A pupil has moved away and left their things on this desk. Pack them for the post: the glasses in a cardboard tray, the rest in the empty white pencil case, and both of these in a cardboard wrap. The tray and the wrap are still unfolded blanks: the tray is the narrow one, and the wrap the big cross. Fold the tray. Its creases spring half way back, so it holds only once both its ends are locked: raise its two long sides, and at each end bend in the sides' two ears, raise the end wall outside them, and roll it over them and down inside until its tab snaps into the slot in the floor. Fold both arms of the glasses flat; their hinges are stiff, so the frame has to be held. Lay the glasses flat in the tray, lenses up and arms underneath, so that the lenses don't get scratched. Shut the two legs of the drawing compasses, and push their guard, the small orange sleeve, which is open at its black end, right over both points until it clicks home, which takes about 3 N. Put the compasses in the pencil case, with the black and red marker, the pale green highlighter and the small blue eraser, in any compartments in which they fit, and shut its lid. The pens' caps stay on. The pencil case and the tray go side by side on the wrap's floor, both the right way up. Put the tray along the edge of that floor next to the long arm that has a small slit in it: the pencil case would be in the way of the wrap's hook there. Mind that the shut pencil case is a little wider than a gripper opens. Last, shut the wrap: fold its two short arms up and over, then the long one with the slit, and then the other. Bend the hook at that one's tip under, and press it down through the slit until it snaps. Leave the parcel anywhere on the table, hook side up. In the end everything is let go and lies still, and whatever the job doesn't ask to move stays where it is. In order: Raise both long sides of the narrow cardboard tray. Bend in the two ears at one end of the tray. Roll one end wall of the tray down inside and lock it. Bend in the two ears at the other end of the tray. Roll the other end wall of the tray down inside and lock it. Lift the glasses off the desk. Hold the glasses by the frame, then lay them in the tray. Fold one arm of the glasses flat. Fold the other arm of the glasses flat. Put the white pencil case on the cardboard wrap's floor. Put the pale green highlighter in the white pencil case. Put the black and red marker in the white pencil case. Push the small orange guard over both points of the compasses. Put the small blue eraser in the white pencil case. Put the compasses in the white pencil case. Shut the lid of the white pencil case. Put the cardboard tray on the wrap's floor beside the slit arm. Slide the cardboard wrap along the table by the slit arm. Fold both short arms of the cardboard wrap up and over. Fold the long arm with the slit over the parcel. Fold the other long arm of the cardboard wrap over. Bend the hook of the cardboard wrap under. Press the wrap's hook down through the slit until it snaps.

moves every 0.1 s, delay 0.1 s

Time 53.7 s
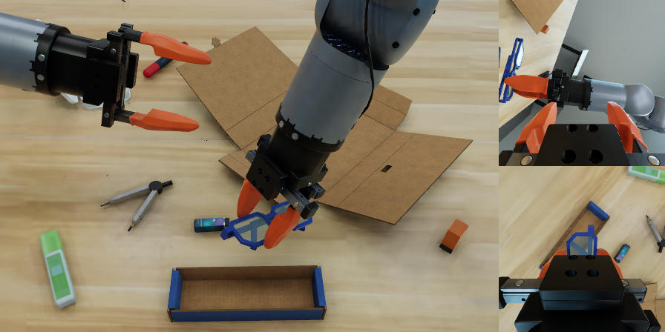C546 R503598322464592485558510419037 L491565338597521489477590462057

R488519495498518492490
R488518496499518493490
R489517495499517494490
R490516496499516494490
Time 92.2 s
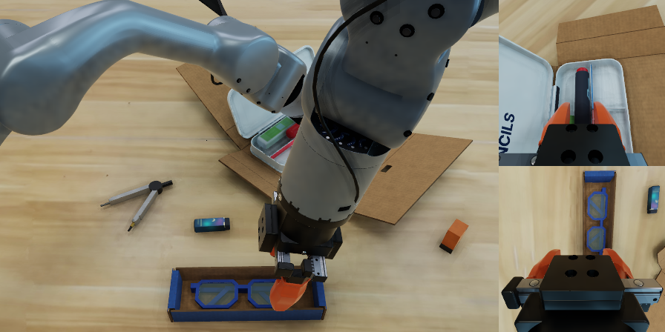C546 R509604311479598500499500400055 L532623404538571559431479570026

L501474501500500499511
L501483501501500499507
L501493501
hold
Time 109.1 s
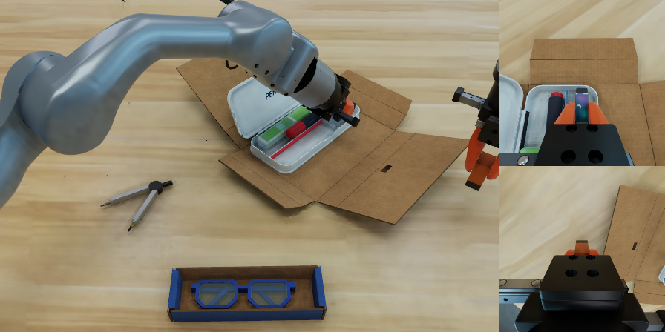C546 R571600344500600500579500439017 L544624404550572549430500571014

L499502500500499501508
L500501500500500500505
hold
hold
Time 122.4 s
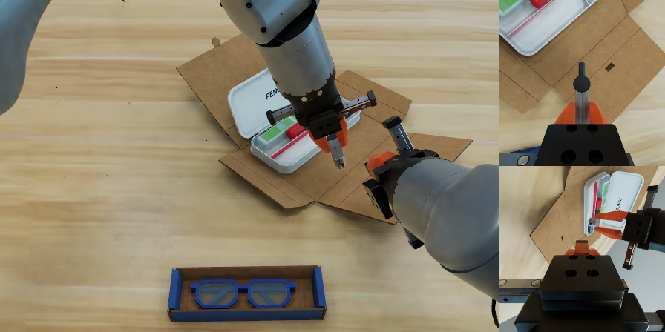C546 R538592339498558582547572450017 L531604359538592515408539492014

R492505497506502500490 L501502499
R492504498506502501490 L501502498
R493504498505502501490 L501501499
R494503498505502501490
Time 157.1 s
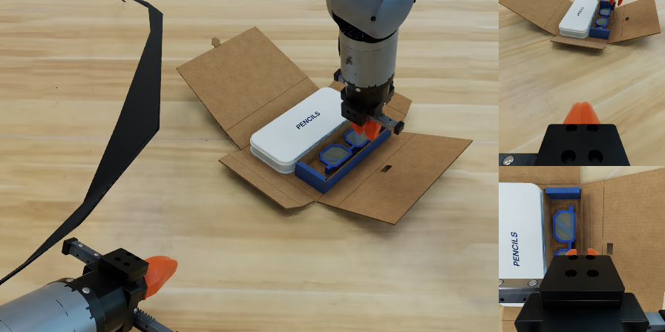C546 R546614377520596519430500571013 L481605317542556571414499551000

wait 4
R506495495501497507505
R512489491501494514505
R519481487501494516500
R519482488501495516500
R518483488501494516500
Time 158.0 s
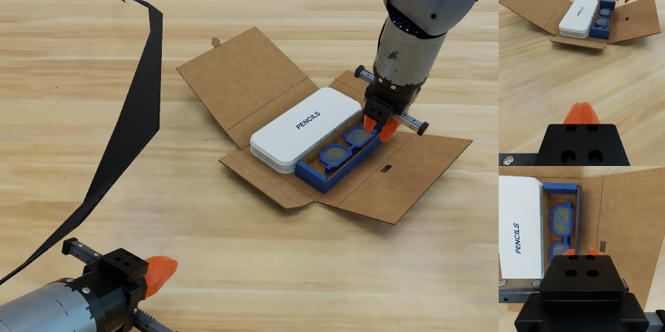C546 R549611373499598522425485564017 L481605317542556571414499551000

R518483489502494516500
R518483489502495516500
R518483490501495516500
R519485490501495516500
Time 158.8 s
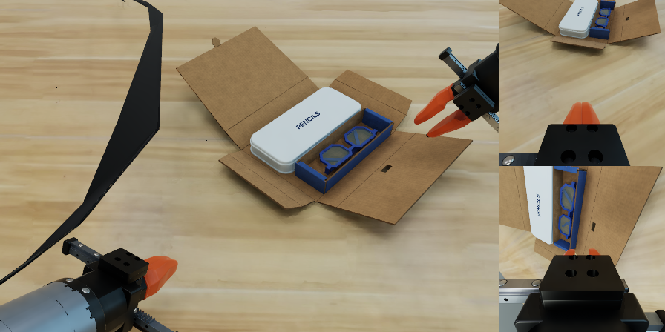C546 R561599363446582519432444547018 L481605317542556571414499551000

R515501493501495516500
R514507493501495516500
R513511494500495516500
R511516493500494516500
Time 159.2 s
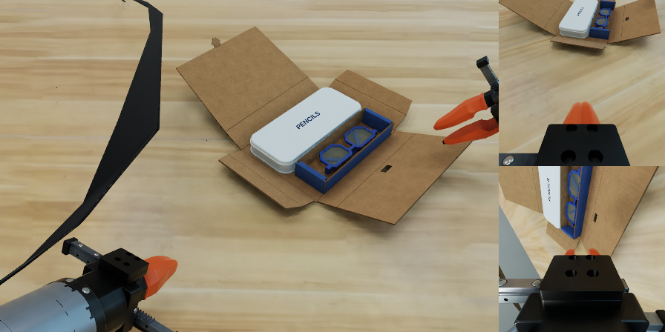C546 R565600360428568516442429540018 L481605317542556571414499551000

R511519494500495516500
R510520495499496515500
R508518496499496512500
R506515497500496510500
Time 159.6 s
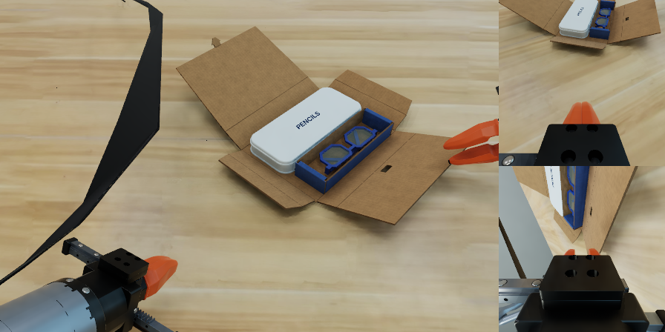C546 R569608358413548509457416534018 L481605317542556571414499551000

R504509499500498506500
R503507500499499504500
R502506499500498505500
R503507499500499505500
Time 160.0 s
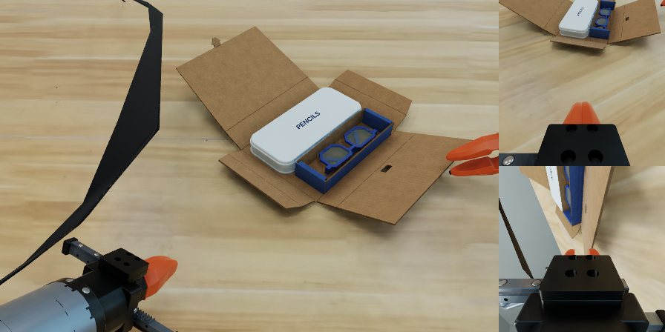C546 R570610357409542506462413532018 L481605317542556571414499551000

R503506499500499504500
R502505499500499504500
R502505500500499504500
R502505500500499504500
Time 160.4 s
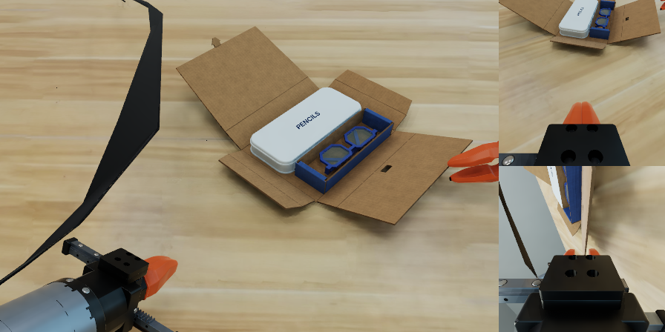C546 R571613356407536504467411531018 L481605317542556571414499551000

R502504500501499503500
R501502500
hold
hold
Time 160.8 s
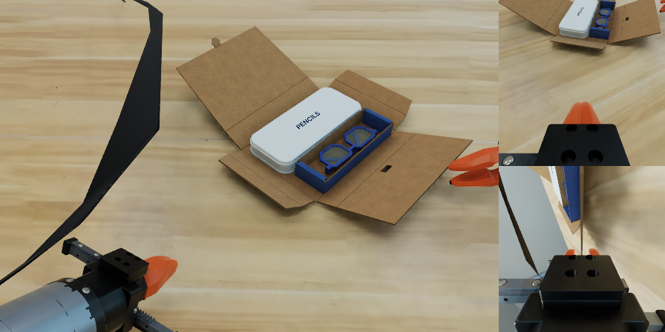C546 R571614356406533503469410530018 L481605317542556571414499551000

hold
R487504501
R473509501
R476506497
R488502496
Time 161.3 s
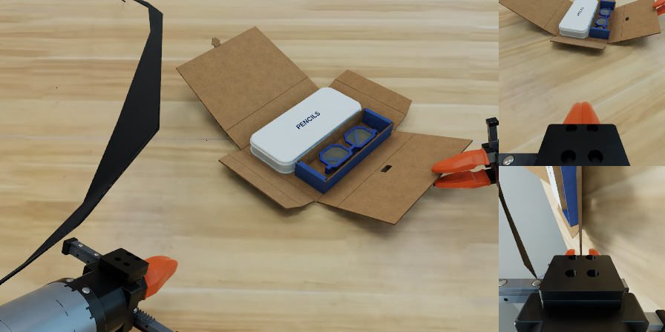C546 R564617357406533504470410530018 L481605317542556571414499551000

R497500499500500500482
R499499499500500500482
R500499500500500500494
R500499499
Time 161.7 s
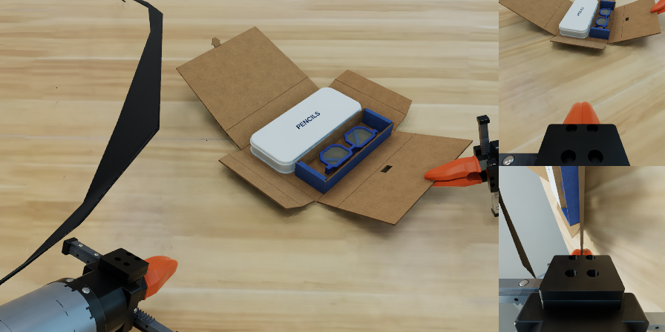C546 R564617357406533504470410530003 L481605317542556571414499551000

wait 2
R498500495
R496500491
R494500488
R494500488
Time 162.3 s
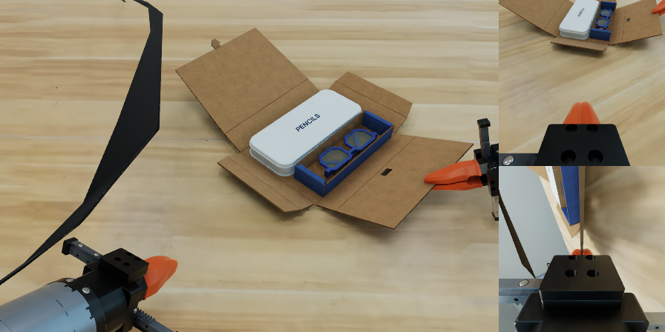C546 R563617354406533504470410531003 L481605317542556571414499551000

R494499487500498500498
R494499488
R494500488
R495500488
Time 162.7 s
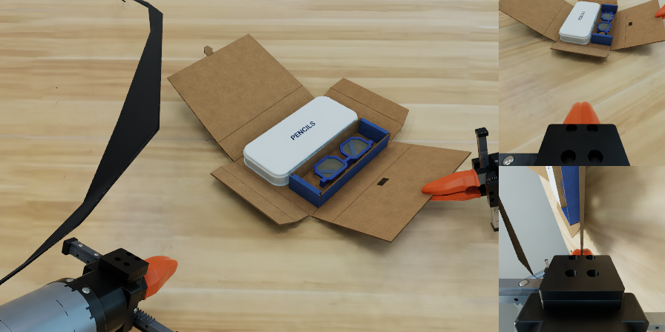C546 R560617349406533503469410530003 L481605317542556571414499551000

R494500487
R494500488
R494500487
R494500488
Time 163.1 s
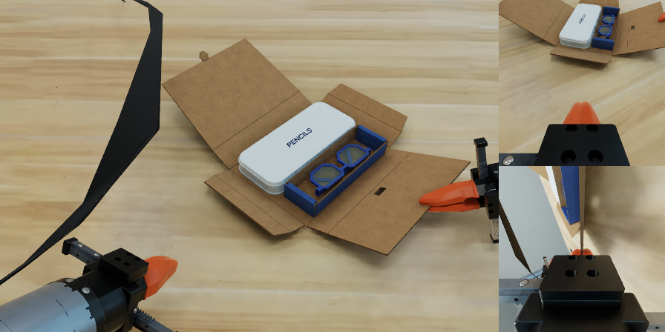C546 R558617344406533503469410530003 L481605317542556571414499551000

R494499488500499500498
R494499487
R495500488
R495500488500499500498
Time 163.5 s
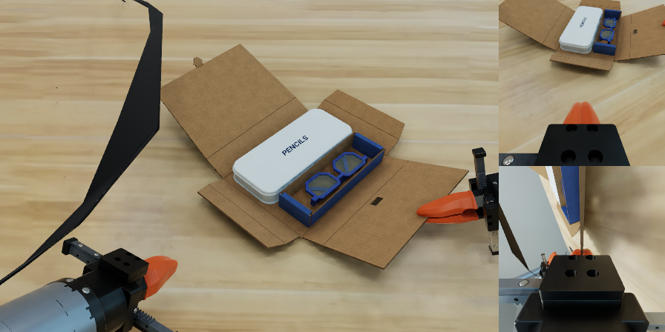C546 R556617340406533502469410530003 L481605317542556571414499551000

R494500488
R494500487
R494500487
R495500487500498500498
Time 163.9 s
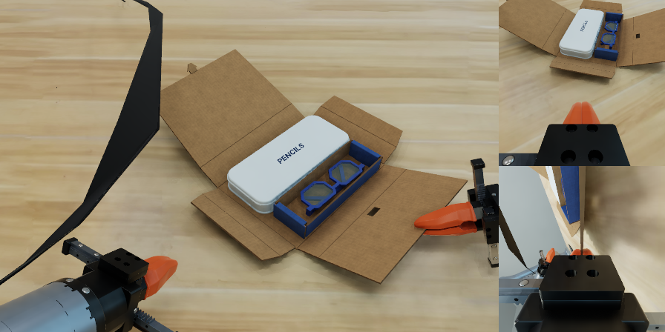C546 R554617335406533502469410530003 L481605317542556571414499551000

R495500487
R494500488
R494500488
R494500487
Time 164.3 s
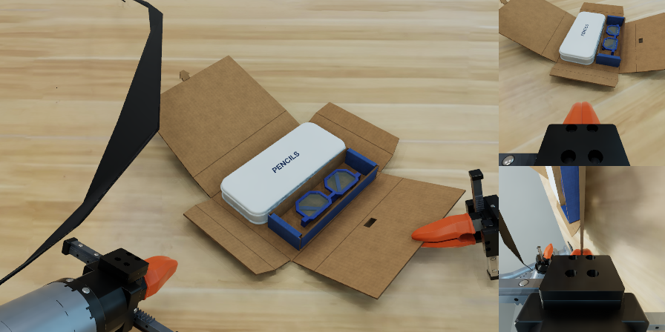C546 R553617331406533501469410529003 L481605317542556571414499551000

R495500487
R495500487
R495500488
R494500487500499500498
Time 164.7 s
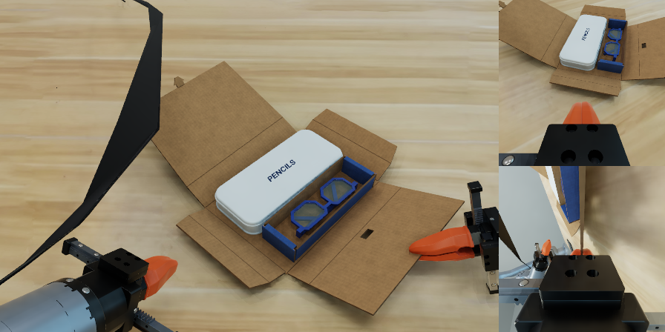C546 R550617326406533501469410529003 L481605317542556571414499551000

R494500487
R494499487
R495499488500499500498
R496500490
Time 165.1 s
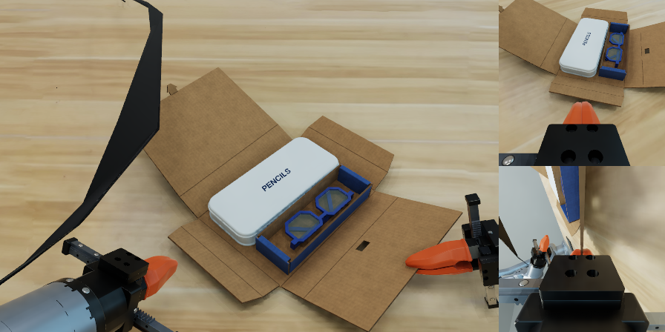C546 R548617321405533500469410529003 L481605317542556571414499551000

R497500492
R498500495
R498500496
R498500496
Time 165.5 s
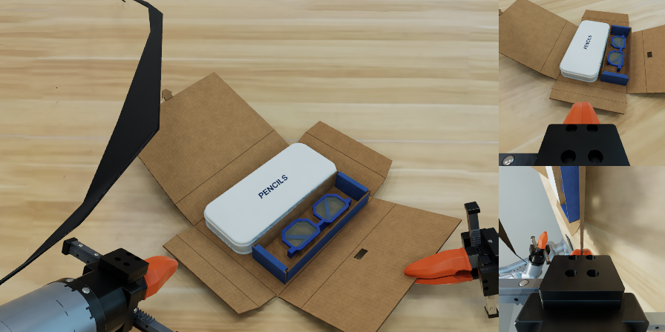C546 R547617319405533500469410529003 L481605317542556571414499551000

R497500494500499500498
R497500494
R498500495
R499500497
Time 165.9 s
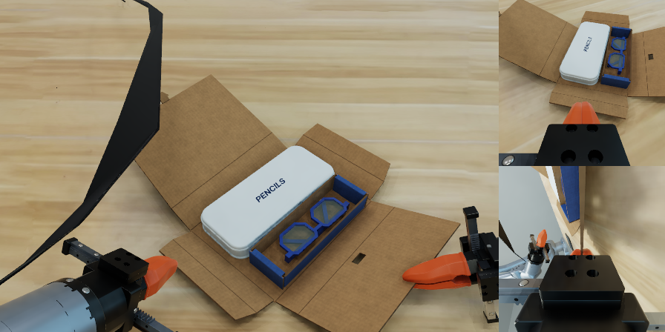C546 R547617317405533499469410529003 L481605317542556571414499551000

R499500498
hold
hold
hold
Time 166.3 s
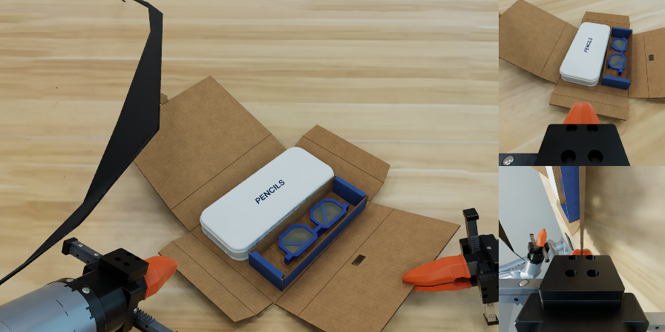C546 R546617317405533499469410529003 L481605317542556571414499551000

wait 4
R500500500500500500518
R500500500500500500518
R500500500500500500512
hold
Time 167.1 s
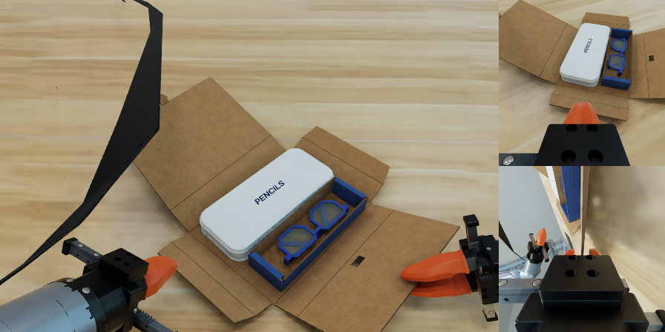C546 R546617316405533499468410529018 L481605317542556571414499551000

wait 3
R513496501
R515495501
R522491507
R515494503
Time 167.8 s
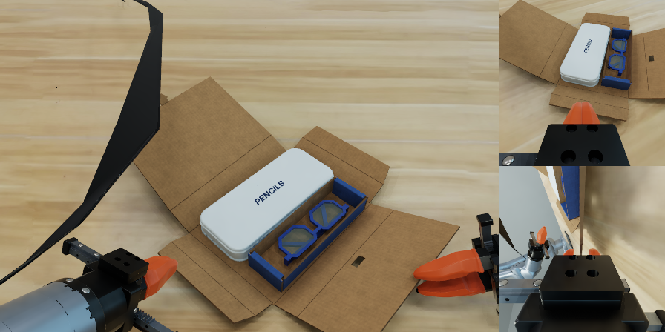C546 R552615315406533497468410529019 L481605317542556571414499551000

R505482522500501500481
R498468531500500500481
R496462538502500500493
R495461537
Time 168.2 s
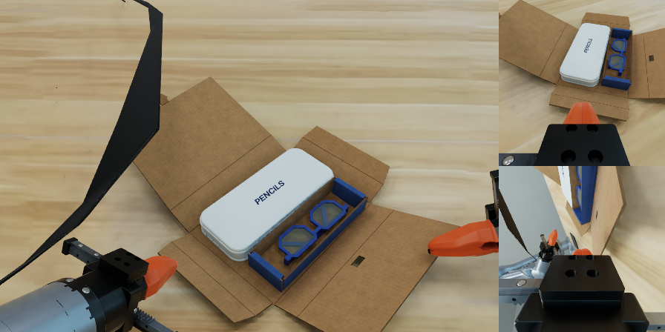C546 R553604326406533498468410530000 L481605317542556571414499551000

R495461537
R496461537
R497477522
R499493507
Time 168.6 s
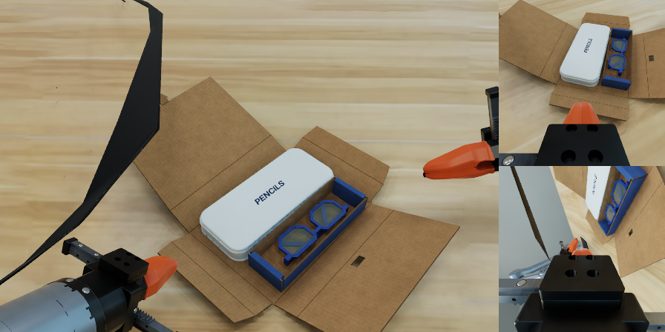C546 R551591339406533498468410529000 L481605317542556571414499551000

hold
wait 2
R500500503499500500500
R499502508496501499500
R499506516491502498500
